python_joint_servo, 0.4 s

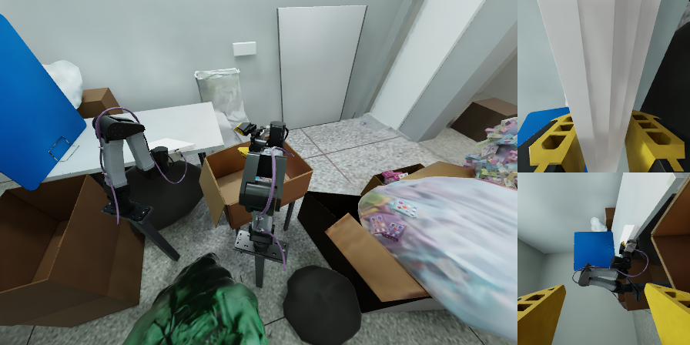R joints 4 80 45 18 -73 73, 315 -130 252, 22 97 -9, -2 -9 -100, 93. L joints -16 116 17 77 -54 73, 343 354 44, 75 63 -21, -17 -13 -98, 36. Camera -260 -366 715, 66 17 -74, 26 -97 1
right.servo_j([0.071, 1.392, 0.786, 0.309, -1.266, 1.279])
right.gripper.move(0.093)
left.servo_j([-0.271, 2.020, 0.305, 1.348, -0.935, 1.276])
left.gripper.move(0.036)

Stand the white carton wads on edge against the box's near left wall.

left.servo_j([-0.279, 1.754, 0.313, 0.974, -0.942, 1.258])
left.gripper.move(0.020)
